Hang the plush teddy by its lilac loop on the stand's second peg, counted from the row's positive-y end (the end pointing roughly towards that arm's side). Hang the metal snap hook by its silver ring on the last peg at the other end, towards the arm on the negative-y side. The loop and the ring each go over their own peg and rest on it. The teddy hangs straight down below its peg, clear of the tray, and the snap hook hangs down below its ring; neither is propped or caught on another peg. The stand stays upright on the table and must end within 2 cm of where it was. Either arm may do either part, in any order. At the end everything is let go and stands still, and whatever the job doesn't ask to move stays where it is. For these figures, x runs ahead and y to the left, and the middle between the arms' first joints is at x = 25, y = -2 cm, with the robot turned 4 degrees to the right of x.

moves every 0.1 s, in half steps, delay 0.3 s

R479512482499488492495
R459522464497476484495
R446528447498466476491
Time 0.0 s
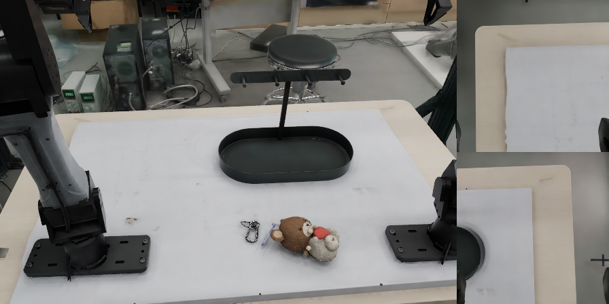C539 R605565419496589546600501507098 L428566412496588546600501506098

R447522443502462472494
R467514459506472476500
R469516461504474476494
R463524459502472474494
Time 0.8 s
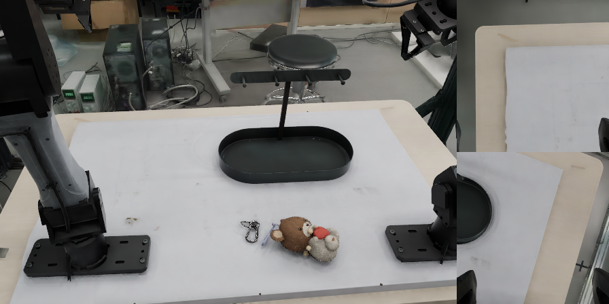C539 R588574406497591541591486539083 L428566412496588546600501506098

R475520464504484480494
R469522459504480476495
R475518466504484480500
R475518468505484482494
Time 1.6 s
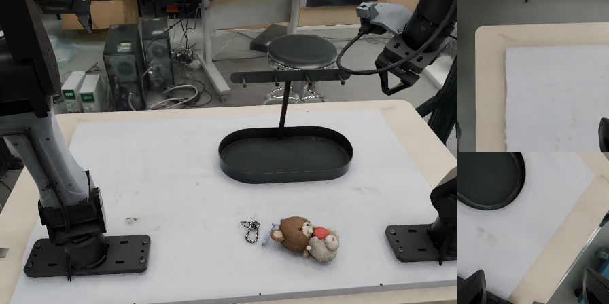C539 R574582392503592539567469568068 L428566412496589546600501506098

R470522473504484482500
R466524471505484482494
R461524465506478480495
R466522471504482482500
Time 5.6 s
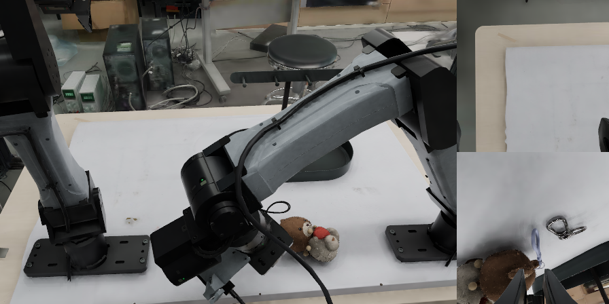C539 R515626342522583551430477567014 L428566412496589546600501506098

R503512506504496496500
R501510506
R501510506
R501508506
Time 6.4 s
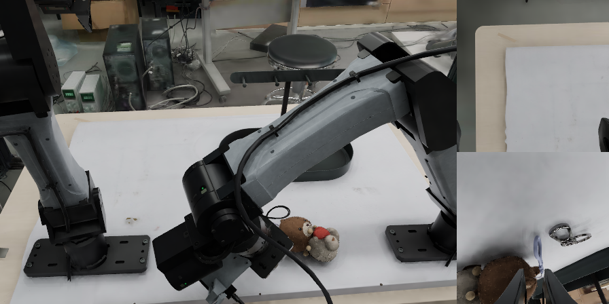C539 R516629343522583552428478566014 L428566412496589546600501506098

hold
hold
R500512504500502502500
R499522508500502504500
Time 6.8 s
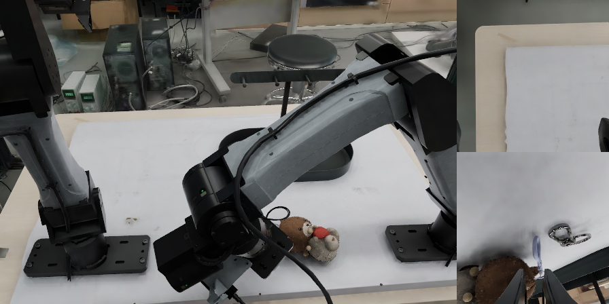C539 R516629343522582553427478565014 L428566412496589546600501506098

R503526512500502504500
R505520514
R503514514500502502500
R501508514
R501506512
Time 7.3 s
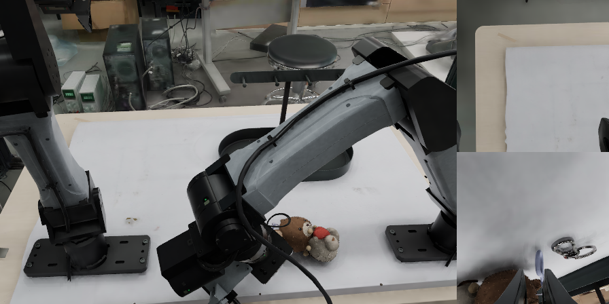C539 R516633343520583553428477565014 L428566412496589546600501506098

R501506512
R501504512
R501504512
R501500508
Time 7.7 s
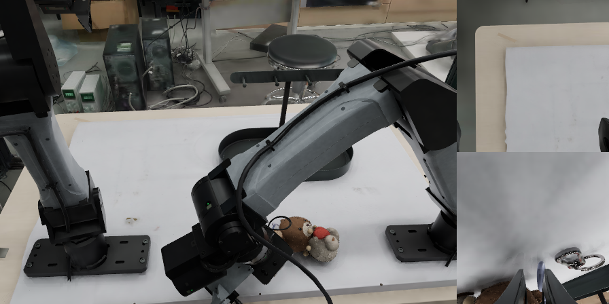C539 R516636345520583553428476565014 L428566412496589546600501506098

R499496506
R498492504
R496492504
R498492504
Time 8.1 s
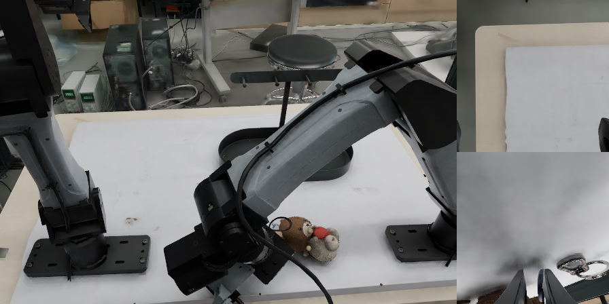C539 R517638346521582553428476565014 L428566412496589546600501506098

R496492504
R496492502
R496492502
R496492500
R496492500
R496494498
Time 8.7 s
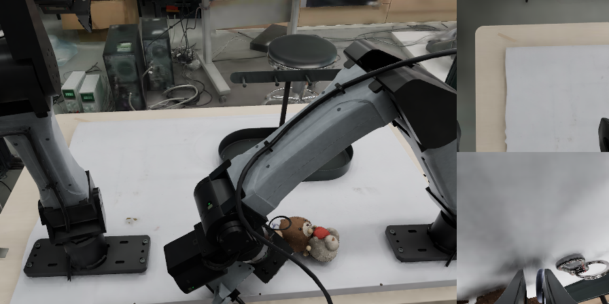C539 R517638347521582553428477566014 L428566412496589546600501506098

R496494498
R496494498
R494490499
R494488499
R494488499
R492488497
R490488497
R490490497499502506500
R490490497499502506500
R490490497
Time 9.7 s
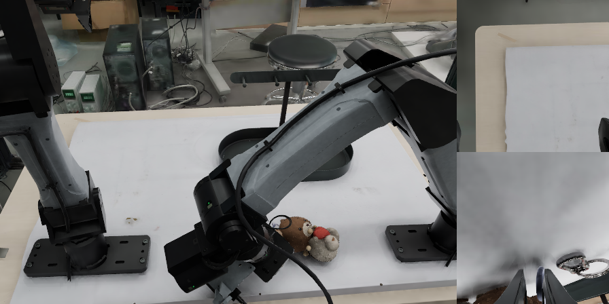C539 R517638347522582553428477566014 L428566412496589546600501506098

R492490497
R494494499
hold
hold
hold
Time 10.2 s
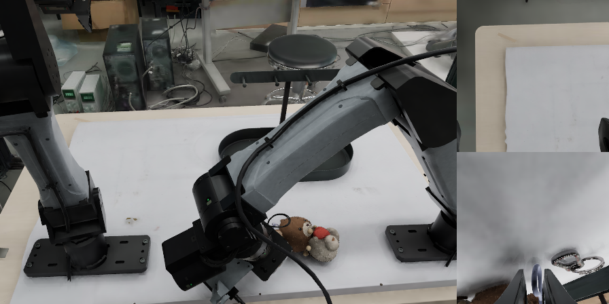C539 R516636347520583552428476566014 L428566412496589546600501506098

R502502502
R504506502
R504506502
R504506502
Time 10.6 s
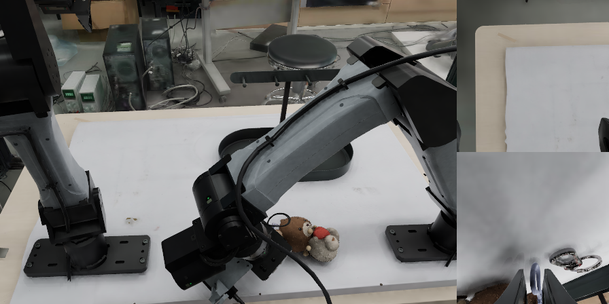C539 R516636347520583552429476566014 L428566412496589546600501506098

R504506502
R504506502
R506504502
R508504503
R508504501
R506502501
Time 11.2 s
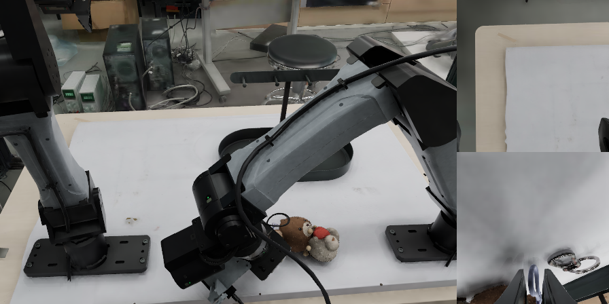C539 R516636347519583552429475566014 L428566412496589546600501506098

hold
hold
hold
hold
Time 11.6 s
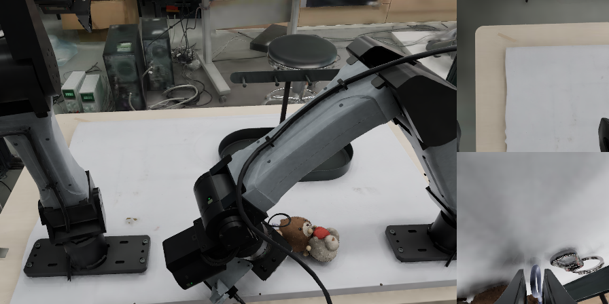C539 R516637347520583552429475566014 L428566412496589546600501506098

R500500500500498500486
R500500500500498500486
hold
hold
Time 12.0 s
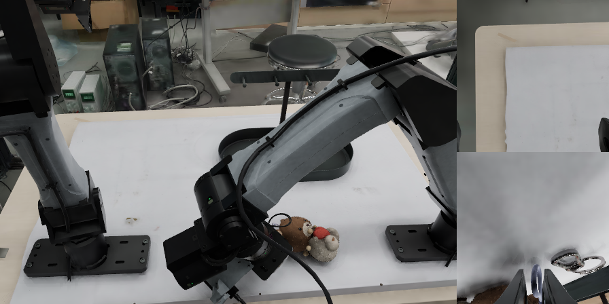C539 R517637347520583552429475566008 L428566412496589546600501506098

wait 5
R496492502503510512499
R492484503508522525499
R490476505511530535499
R489474507513536541499
R491476507512536543499
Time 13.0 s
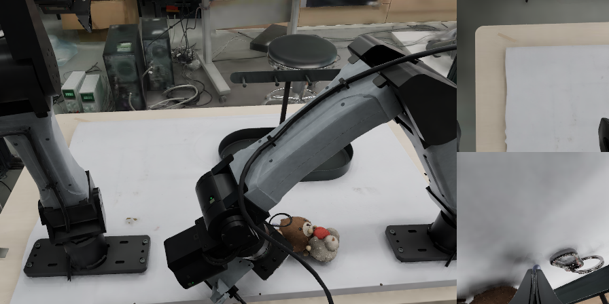C539 R516636347519583553431473567002 L428566412496589546600501506098

R493476507512536545499
R494478505510534547499
R496478504508532549499
R498478504506530549499
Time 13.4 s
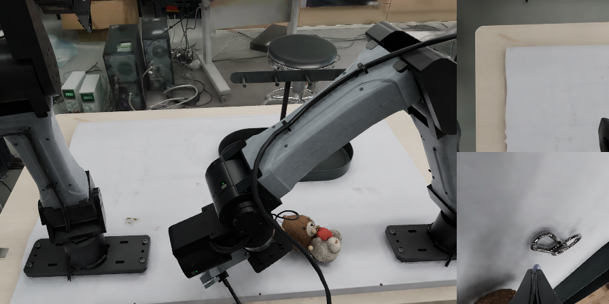C539 R515632349511583555448458574002 L428566412496589546600501506098

R502478504506528551499
R504480504504526550499
R506480504502522550499
R508474505500522550499
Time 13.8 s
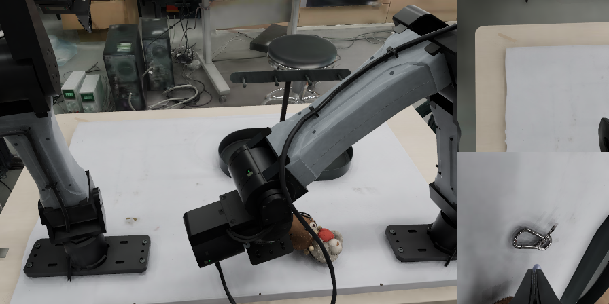C539 R514629350497583556472445579002 L428566412496589546600501506098

R510468503498522548499
R512456503496522548499
R512448503492522549499
R514430501486522547499
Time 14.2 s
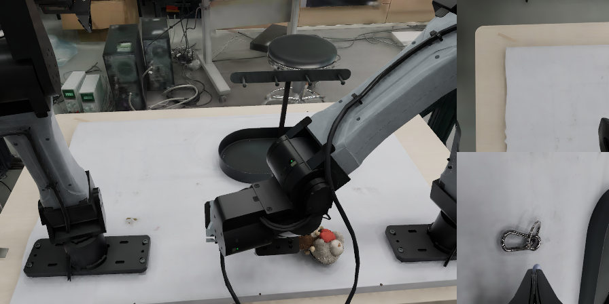C539 R515625351480580557496442581002 L428566412496589546600501506098

R514418501482522547499
R518402504476522544499
R523394508471520538499
R516430505478514524499
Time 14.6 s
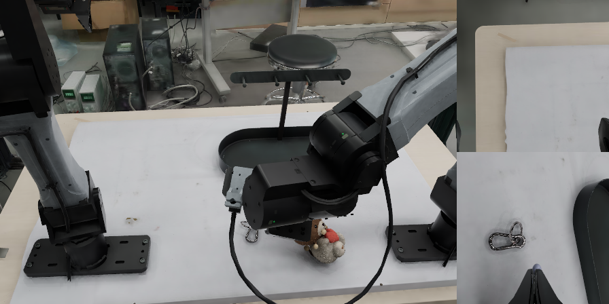C539 R517615351465576554519449584002 L428566412496589546600501506098

R498464496485508515499
R489490493490504505499
R489496493492504503499
R489496493494504501499
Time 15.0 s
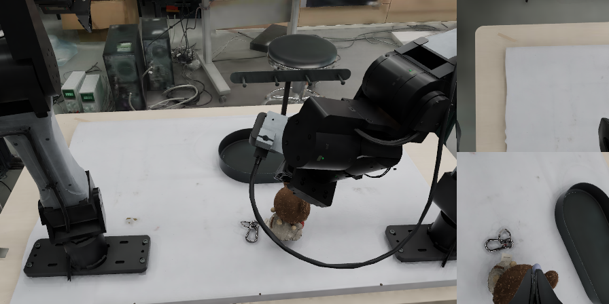C539 R521601353454574550533462586002 L428566412496589546600501506098

R488496495494504501499
R488496495
R492500497
R496504498
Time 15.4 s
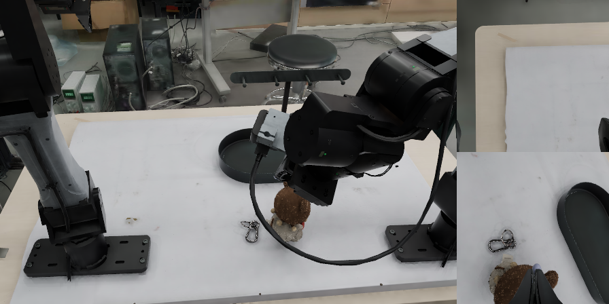C539 R521600352454574548534465587002 L428566412496589546600501506098

hold
hold
hold
hold
